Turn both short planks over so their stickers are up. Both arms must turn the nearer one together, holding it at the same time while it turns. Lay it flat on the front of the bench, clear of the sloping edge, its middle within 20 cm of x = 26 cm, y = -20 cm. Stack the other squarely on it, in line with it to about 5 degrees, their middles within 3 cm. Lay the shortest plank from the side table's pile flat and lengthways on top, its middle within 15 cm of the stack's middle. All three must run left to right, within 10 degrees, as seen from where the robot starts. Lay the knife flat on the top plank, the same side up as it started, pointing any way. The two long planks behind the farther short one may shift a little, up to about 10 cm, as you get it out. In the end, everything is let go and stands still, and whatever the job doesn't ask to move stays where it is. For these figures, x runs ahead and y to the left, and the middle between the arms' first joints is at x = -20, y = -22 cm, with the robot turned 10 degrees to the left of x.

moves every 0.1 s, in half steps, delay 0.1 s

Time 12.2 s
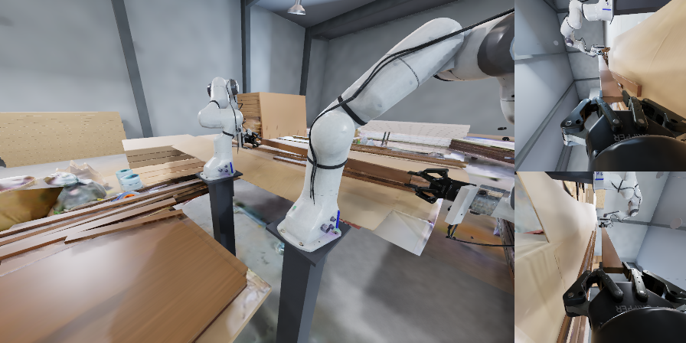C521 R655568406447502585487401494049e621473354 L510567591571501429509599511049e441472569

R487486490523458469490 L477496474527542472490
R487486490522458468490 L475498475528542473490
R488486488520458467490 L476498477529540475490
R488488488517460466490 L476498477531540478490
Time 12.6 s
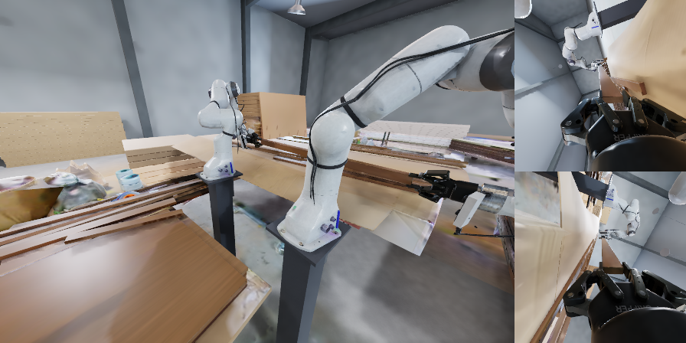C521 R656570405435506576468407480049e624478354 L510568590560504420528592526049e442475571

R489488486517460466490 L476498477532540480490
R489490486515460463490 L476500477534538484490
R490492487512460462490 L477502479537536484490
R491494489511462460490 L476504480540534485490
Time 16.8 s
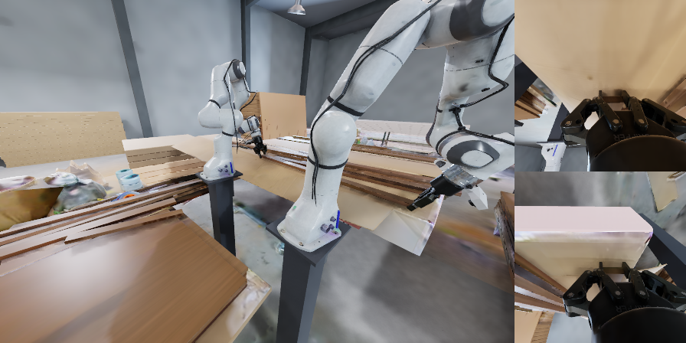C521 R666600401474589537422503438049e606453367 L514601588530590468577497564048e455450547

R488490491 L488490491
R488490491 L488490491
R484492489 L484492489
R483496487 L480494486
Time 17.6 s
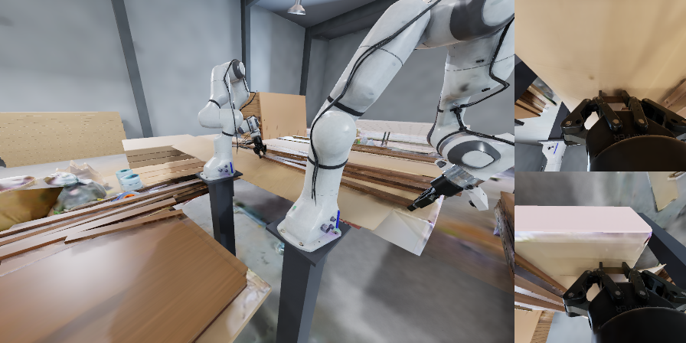C521 R666600401474589538422503438049e606453367 L513601587531589467577497564048e454450548

R484500489 L481496488
R484500489 L481496488
R484500489 L481496488
R484500489 L481496488
R484500489 L482496490
R500500500500500500490 L500500500500500500490
hold
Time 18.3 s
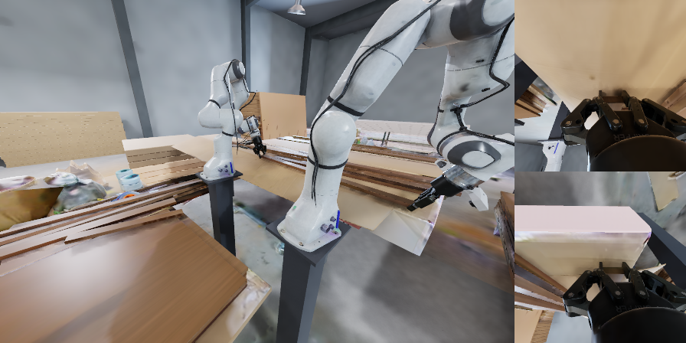C521 R666600401474589538422503438049e605453366 L513601587532589467577497564048e454450547

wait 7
R500496500 L500496500
R500492500 L500492500
R500482500 L500484500
R500474500 L500474500
R496470498496498500490 L496470498500500504490
R492466495493498500490 L492464495501502506490
R490464495490498499490 L490464495504502510490
R489464493487496498490 L487466494503502512490
R490466495487496498490 L488470496505502511490
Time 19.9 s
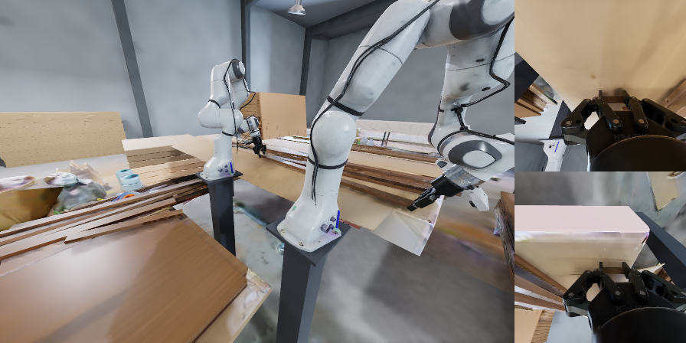C521 R665599400473589538422503438049e605452367 L512599586531589466577497564048e454449546

R492468495487496498490 L491474496504502510490
R493470497490496499490 L492476498504502510490
R493472497490496499490 L494478499504502510490
R493474497490496499490 L494478499504502510490
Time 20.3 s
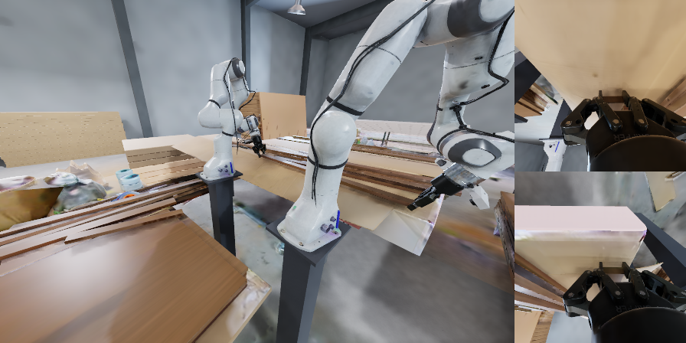C521 R665598400473589536422502438049e603451367 L512598586530589466577498564048e454448544

R493476497492496498490 L494480501502502508490
R493482500494496499490 L494484501503502505490
R493490500 L494492501
R494498499 L496500500
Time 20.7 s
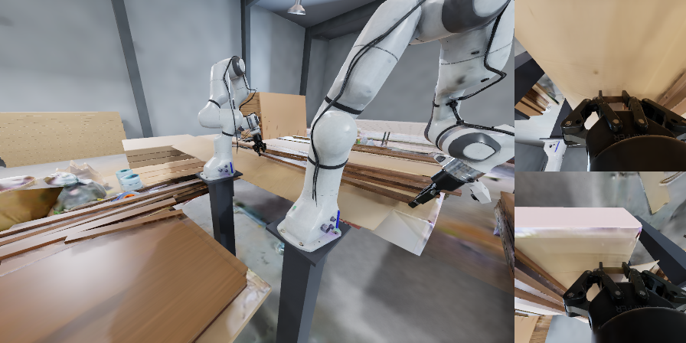C521 R664595400474591533422500437049e601449369 L511596586527590467577500564048e455446542

R496506498 L500506500
R499508498 L503508501
R501506502 L504506502
R504506502 L504506502
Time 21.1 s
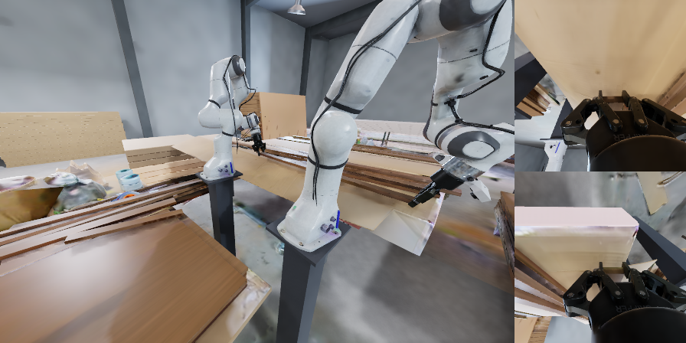C521 R663595399473591532422499437049e600448369 L510595586526591468577500564048e455445541

R504506502 L504506502
R504506502 L504506502
R505506504 L504506502
R505506504 L505506504
R505504504 L505506504
R505504504 L507506503
R507502503 L507506503
R507502503 L507506503
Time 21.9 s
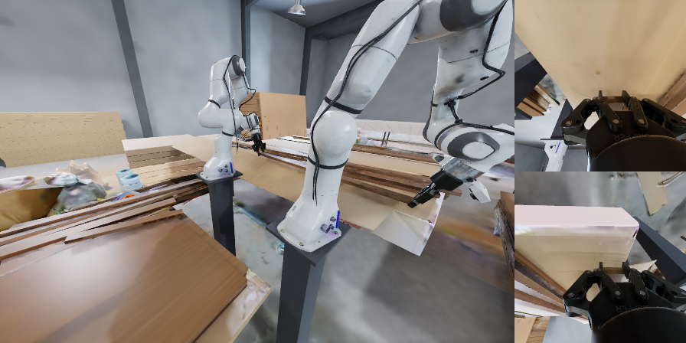C521 R663595399473591532423499436049e601449369 L510595586526591468577500564048e455446541

R507500503 L506504501
R507500503 L504504500
R504498502
hold
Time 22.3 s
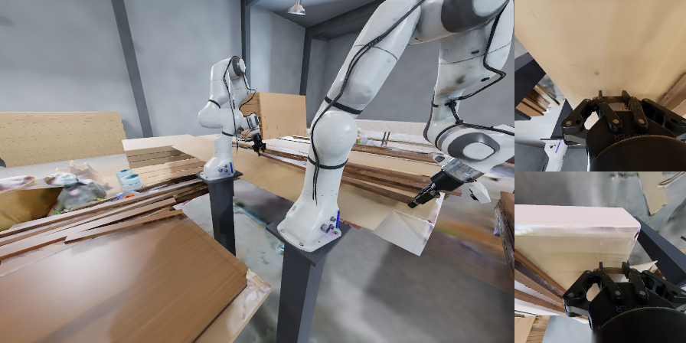C521 R664596399473591532423500436049e601449369 L511596586527591467577500564048e455446542

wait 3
R501500502 L500500500
R501504502 L500502500
R502508503 L503508501
R505514504 L503514501
R504514502 L503514501
R504518502 L503518501
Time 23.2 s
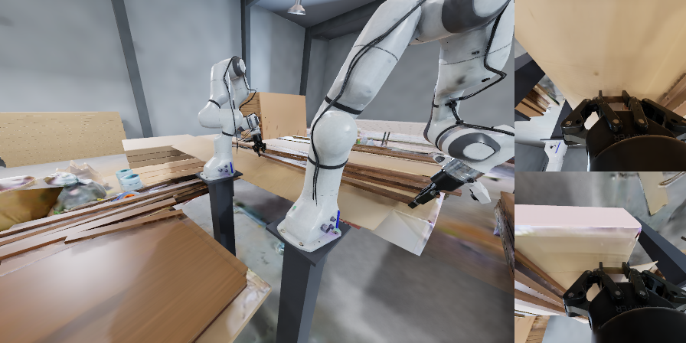C521 R664596399473591532423500436049e602450369 L511597586527591467577500564048e455447543

R502522503 L503520501
R501522502 L503520501
R501522502 L503520501
R500520500 L503516501
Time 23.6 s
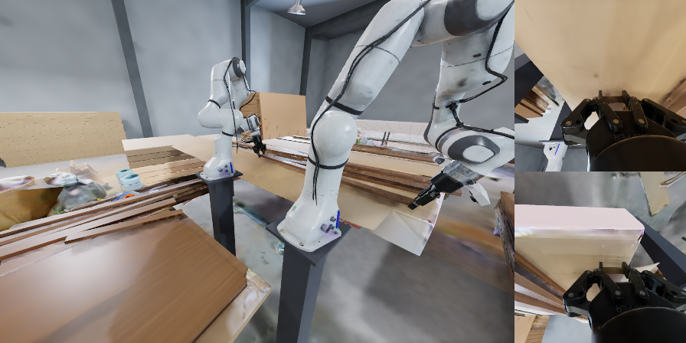C521 R665598400473590533424501436049e603451368 L511599586528591468577499564048e455448545

R498518501 L501514502
R498514501 L501510502
R497512499 L500508500
R497510499 L500506500
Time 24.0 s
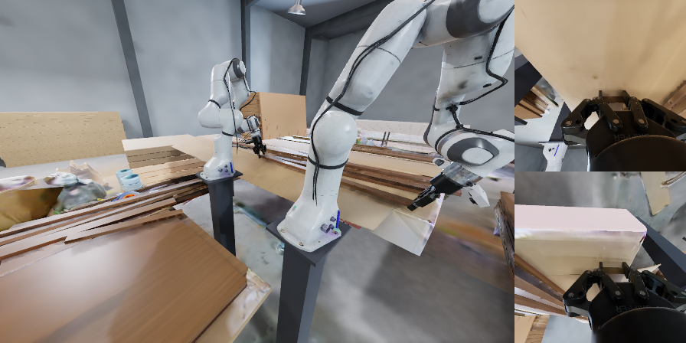C521 R665599400473590533424501436049e604451368 L512600586528591468577499564048e455448546

R497508499 L500506500
R497508499 L499506498
R497508499 L499504498
R497506499 L499504498
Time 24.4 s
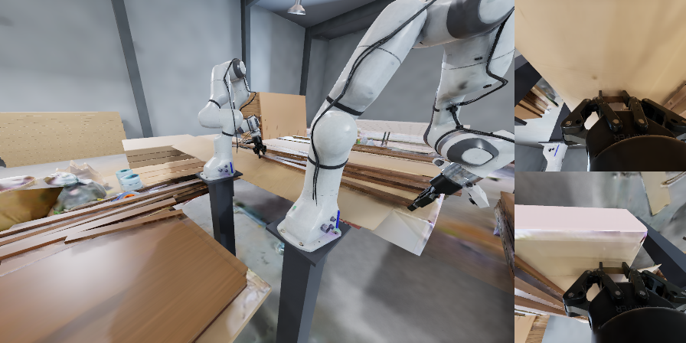C521 R665600400473590533424501436049e605452368 L512601586528591468577499564048e455449546

R497504499 L498504497
L498504497
L498504497
L498504497
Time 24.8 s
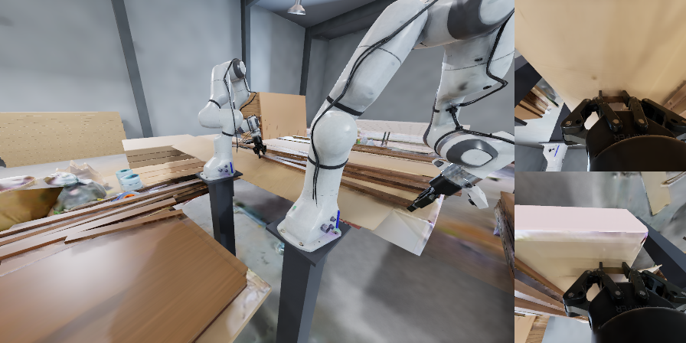C521 R665600400473590533423501436049e605452368 L512601587527591468577499563048e455449546

L498504497
L498504497
L498504497
L498504497
L498504497
L498504497
R497498499498502501517 L498504497498500501518
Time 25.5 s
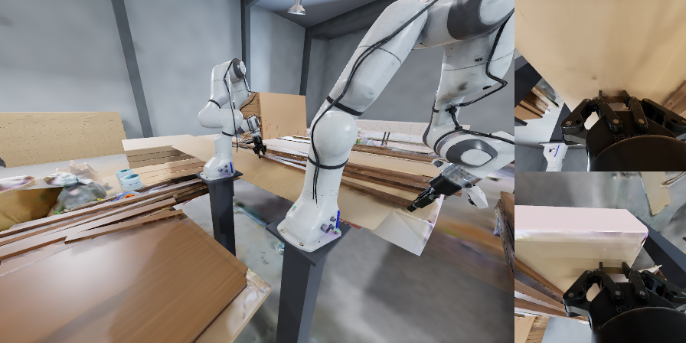C521 R665600400473590533423500436049e605452368 L512601587527591468578499563048e456449546

R497498499498502501517 L498504497498500501518
R497498499500502500517 L498504497498500501518
R499498498500502500512 L498502497498498501510
R500498496 L497500502
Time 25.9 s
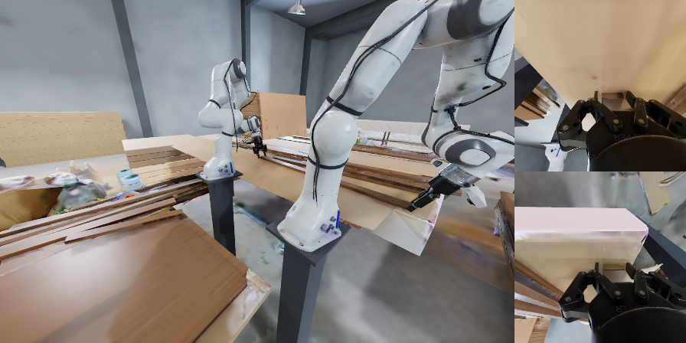C521 R664601400473591532422499437065e605452368 L512601585526591467579500562066e456449546

R501496494 L496496505
R500496496 L496496505
R500496496 L496496505
R499496498 L498496504
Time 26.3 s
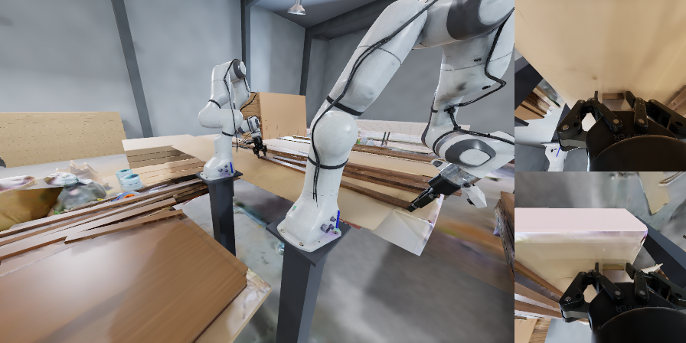C521 R665600400473591532422499437065e605452368 L512601586526591467578500562066e456449547

hold
hold
R501492497 L500494500
R504484495 L498490501
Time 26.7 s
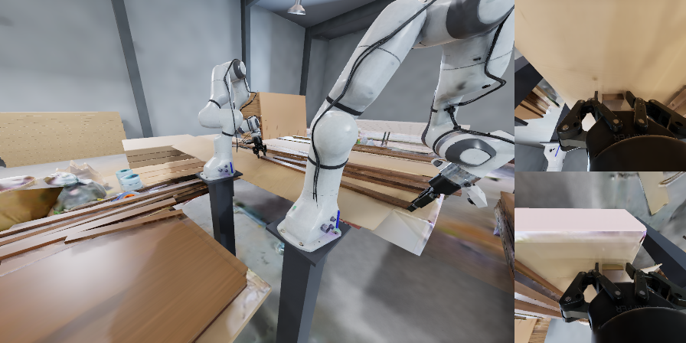C521 R664600400473591532422499437065e604451369 L512601586526591467578500563066e456449547

R510464489 L496480505
R511446484 L494472506
R526438482500498500500 L493462507
R540436480499496498500 L491454508
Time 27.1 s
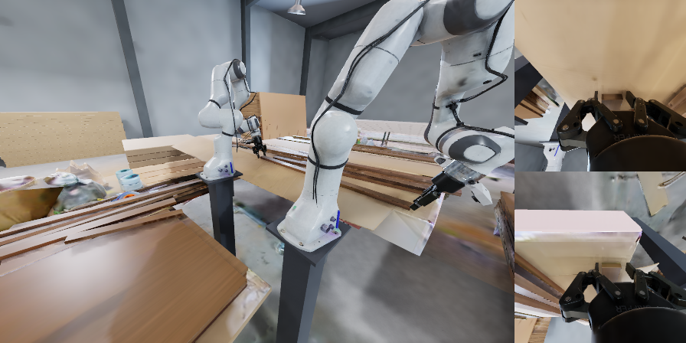C521 R666595398474591532422500437065e602450369 L511600587527590467577500563066e455449546

R564450482495494496500 L488448507
R583466482491492494500 L487446506
R594480482489490493500 L490448504
R601490485487492494500 L497452502504500502500
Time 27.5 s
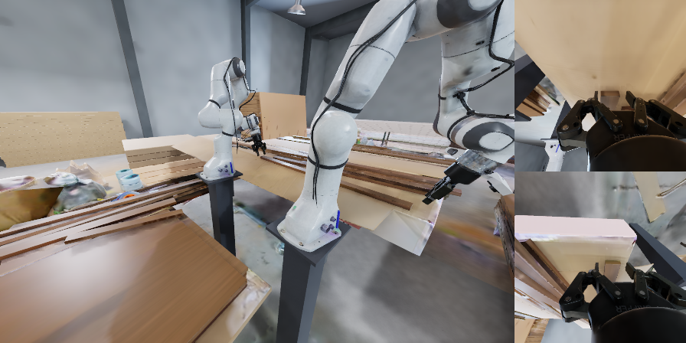C521 R675587394479594528425503434065e599448369 L510595589527590467577500563066e455447543

R606500489488492496500 L511460498508498505500
R610508491488492496500 L524468493509496506500
R613512489488494496505 L536474485511494510500
R615514488486494497505 L541480482513494510500
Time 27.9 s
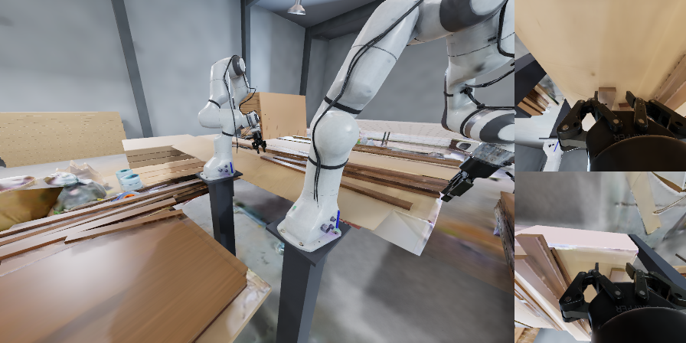C521 R687583392484596522428504431066e602450370 L511592590526591469576501565066e456445540

R614512486485494495506 L542484484516496511500
R615512488485494495500 L536486482517496513500
R615510488485494495500 L532486483518496515500
R614510486485494495500 L530486484518496515500
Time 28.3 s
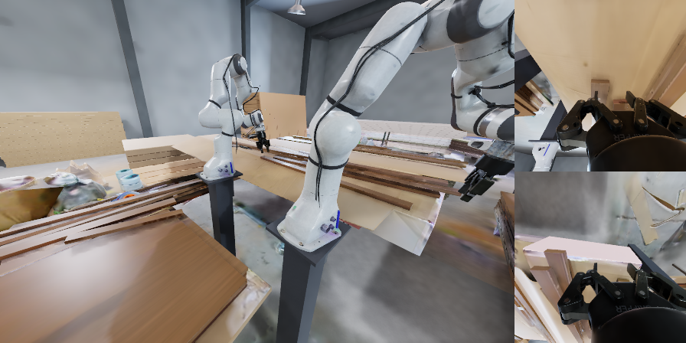C521 R703581389489598515432504427071e608455370 L520591589522594474573501569066e459445538

R611512490485494495500 L530484484518496515500
R610516496485496495500 L530484484517496513500
R602520517489498497500 L529484487517496513500
R595526536491500501500 L528484488517496513500
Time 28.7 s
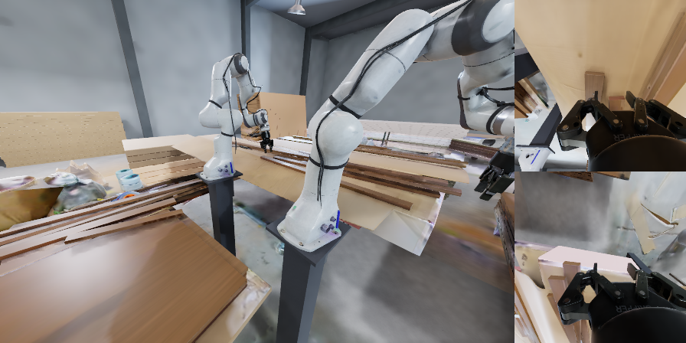C521 R717579388494599510435504424071e614460372 L526590587517596480570502571066e462444536

R590530555492502502500 L529484489519496512500
R586532564493502504500 L530484491519496512500
R567534548493502504500 L517484494515498509500
R562534544495504503500 L517484494514498508500
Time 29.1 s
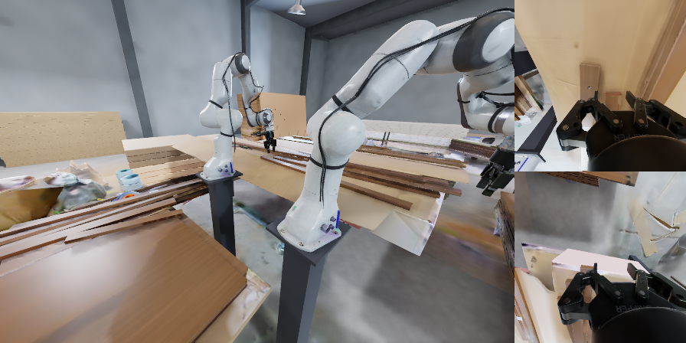C521 R726579396495599509436503423071e620467375 L531590586513598485568502573066e465444535

R556532538495504503500 L516484499513498506500
R554530535493504504500 L517484501513498506500
R543528525493504504500 L514484501512500504500
R540534523493504504500 L513488502511500503500
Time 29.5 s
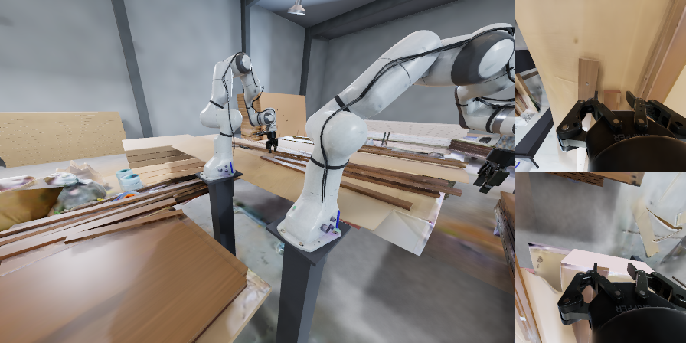C521 R732579403495599509436503423071e624473378 L534590585509599489566502575066e467444534

R533538520495504503500 L511490503511500503500
R531538516495504503500 L509492504508500502500
R528538515493504504500 L508494502508502502500
R526536515493504504500 L510494501507502500500
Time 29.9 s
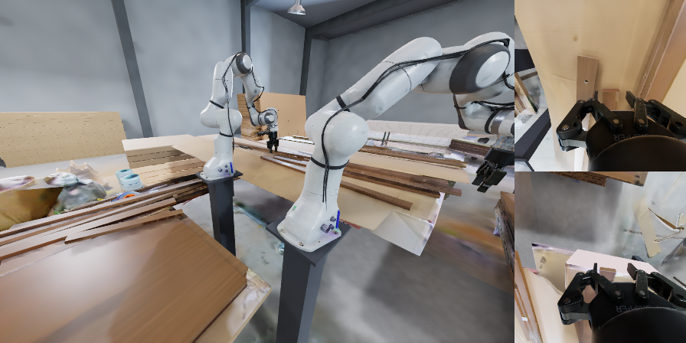C521 R735581406495599509436504423071e626477379 L535590584508599491566502575066e468444533

R522534510493504504500 L508496502507502500500
R519538507495504503500 L509498504507502500500
R515540505495506503500 L509502504507502500500
R514542503493506504500 L508504502506502499500
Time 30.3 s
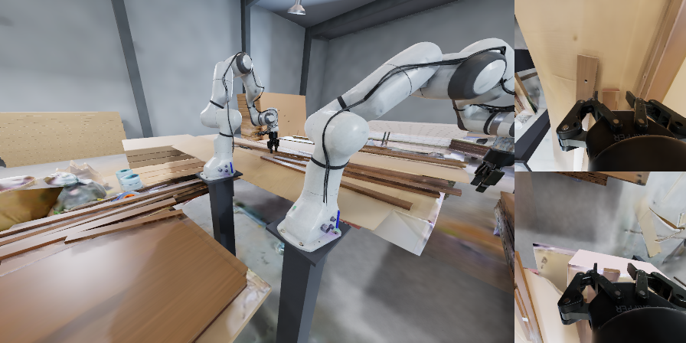C521 R736582408494599509436503423071e628480380 L535590584507599492565502576066e468444533

R511538503492504502500 L508502502
R513534502494504501500 L508502502
R512530500494504501500 L507504500
R512526500494504501500 L507504500
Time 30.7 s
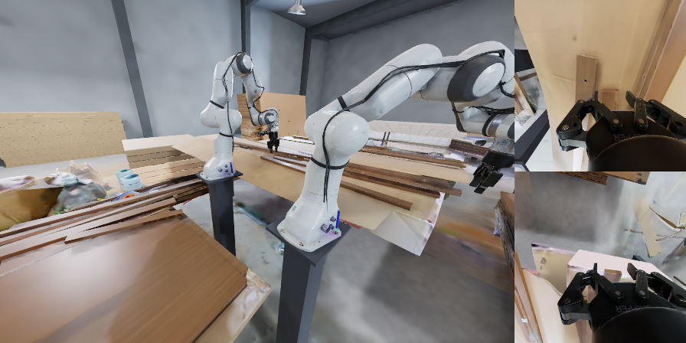C521 R736584409494599509436503423071e628482381 L535590585507599492565501576066e468444533

R513526499494504501500 L507504500
R512528500494504501500 L504504500
R512524500495504503500 L501504497
R510516501 L499504498
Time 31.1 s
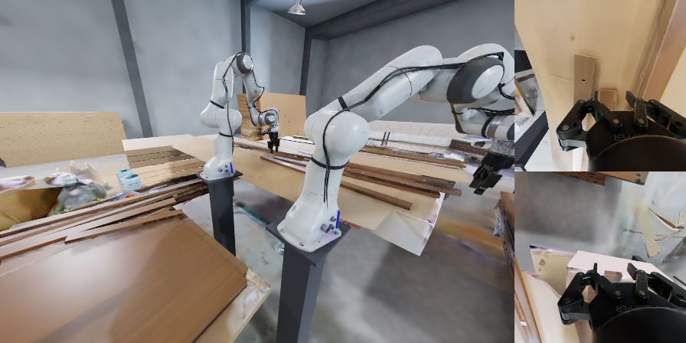C521 R737586409493600507435501424071e629484381 L536590585508600494566500575066e468444533

R509504499 L499504498
R508494498
R503490498
R499490498
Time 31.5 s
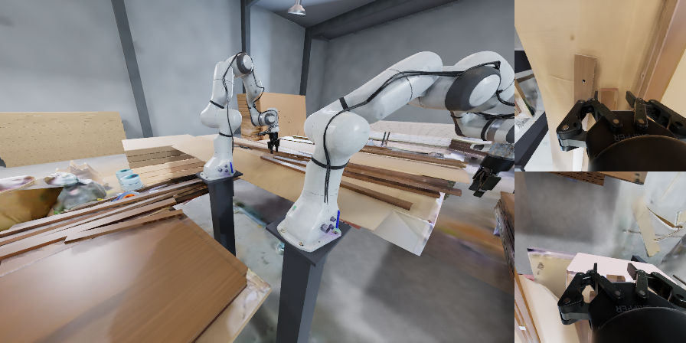C521 R738588409493600506434500425071e631487382 L536590585508600494566499575066e469444533

R496496500
R494500501
R493500500
R493500500
R493500500
R493500500
R493500500
R496500500
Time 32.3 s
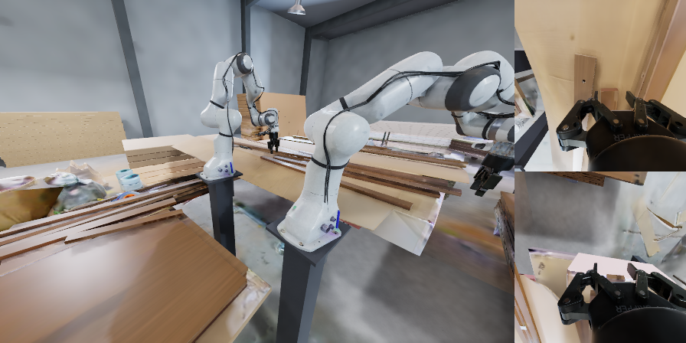C521 R738587409493600506434500425071e631487382 L536590585507600494566499575066e469444533

R496498500
R497496499
R497496499
R498496501
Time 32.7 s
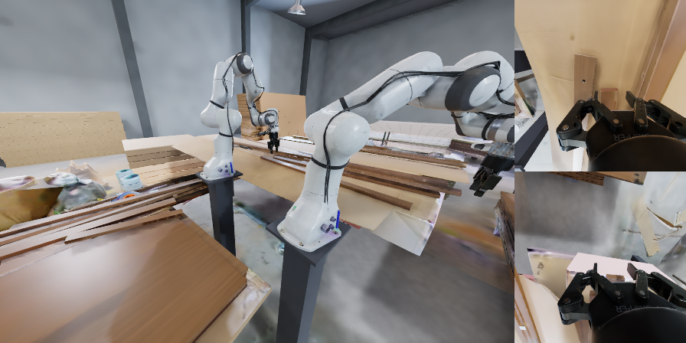C521 R738587409492600506434500424071e630487382 L536590585507600494566499575066e469444533

hold
hold
hold
hold
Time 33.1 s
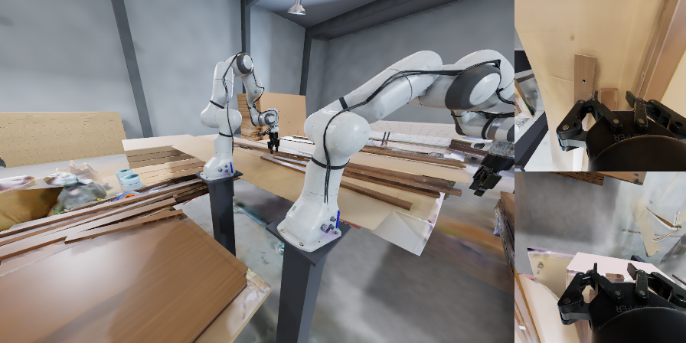C521 R738587409492600506435500424071e630486382 L536590585507600494566499575066e469444533

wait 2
L502506499
L502512499
L505522497
L507534496499500503500
L507538496
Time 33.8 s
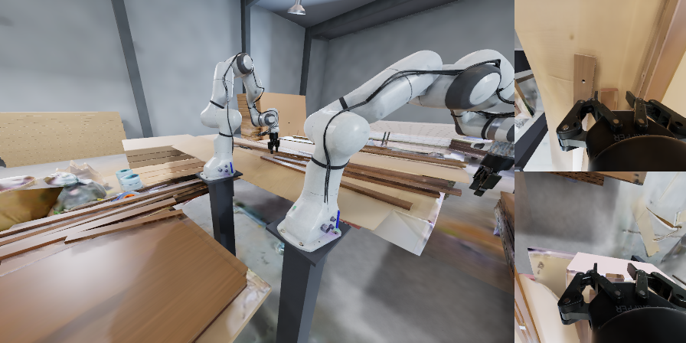C521 R738587409493600506435500424071e630486382 L536592584507600495566499575066e469445534

L508538498
L507528500
L508524505
L506520506
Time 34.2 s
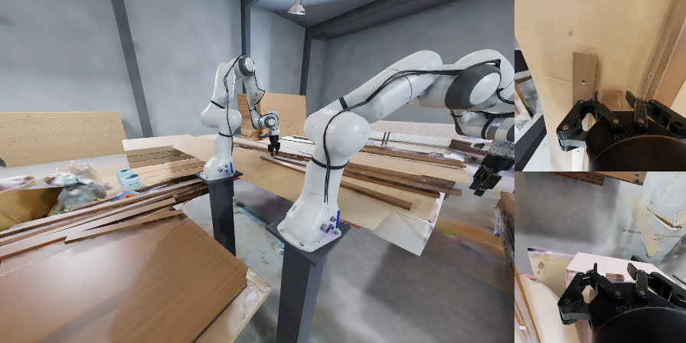C521 R738587409493600506435500424071e630486382 L537596583506600494566500575066e471447537

L506516506
L505518504
L507520503
L505518504
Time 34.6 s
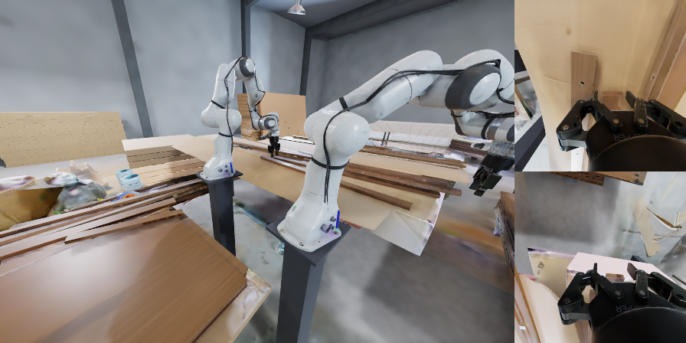C521 R738587409493600506435500424071e630486382 L537598583506600494566500575066e472448538

L505516504
L506514506
L506510506
L506508506
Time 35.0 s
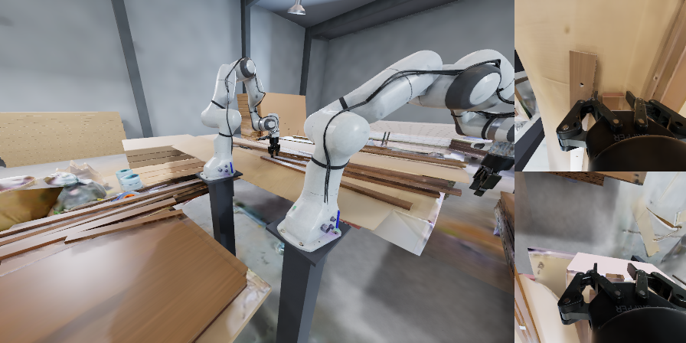C521 R738587409493600506434500424071e630486382 L537600583506600494566500575066e473449539

L505506504
L505504504
L503504505
L503504505
L503504505
L504504502
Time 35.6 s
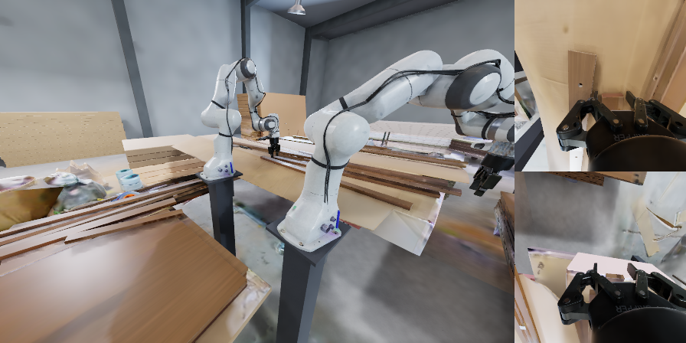C521 R738587409493600506434500424071e630486382 L537600583506600494566500575066e473449540

hold
hold
hold
hold
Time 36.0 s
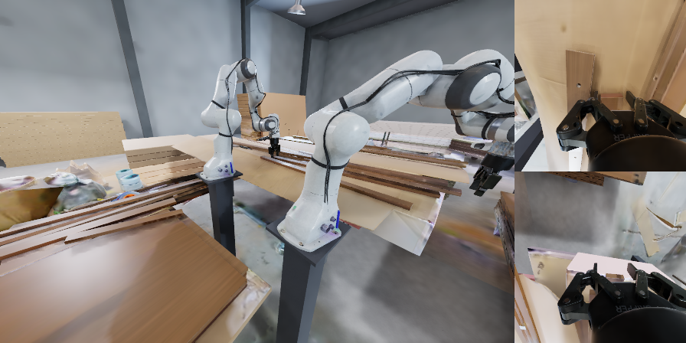C521 R738587409493600506434500424071e630486382 L538601584506600494566500575066e473450540

hold
L498498501500500500460
L498498501500500500460
L498498501500500500460
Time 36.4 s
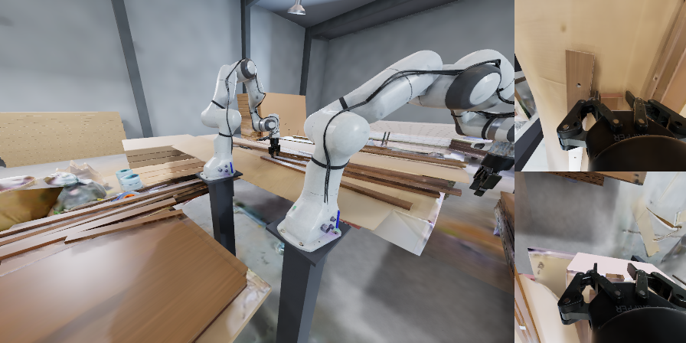C521 R738587409493600506434500424071e630486382 L538601584506600494566500575057e473450540

L498498501500500500471
L498498501500500500471
L498498501500500500471
hold
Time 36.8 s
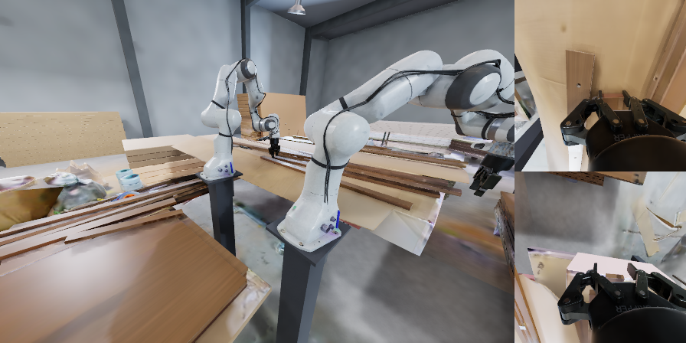C521 R738587409493600506434500424071e630486382 L538601583506600494566500575049e474450540

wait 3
L498490501
L497484499
L503480493
L510478487
L525478473
L541478456
L556478442
L562478436
L549480449
L539482457
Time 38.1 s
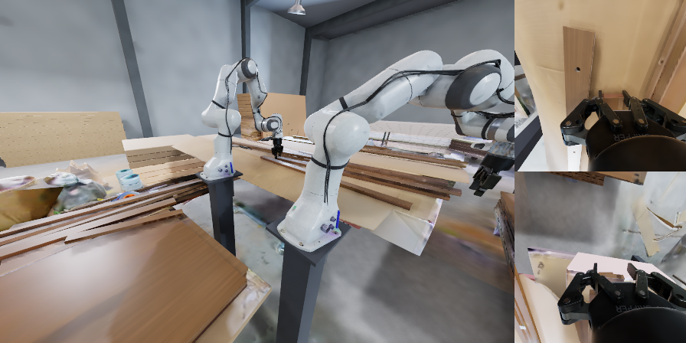C521 R738587409493600506434500424071e630486382 L546600576506600494566501575050e476450538

L532484464500498500490
L528484466
L528484469
L522484475
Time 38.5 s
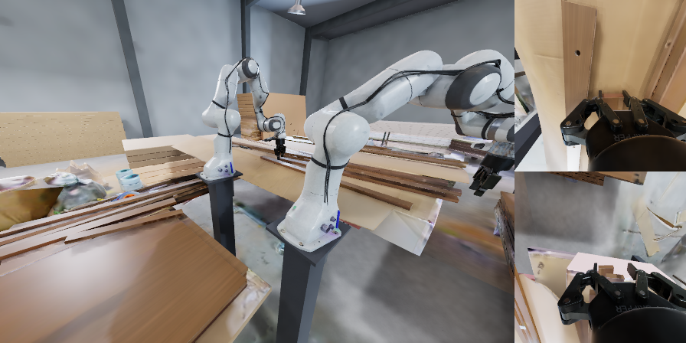C521 R738587409493600506434500424071e630486382 L549600573506600494566501575050e478450537

L521486477
L520488479
L521490477
L525492475
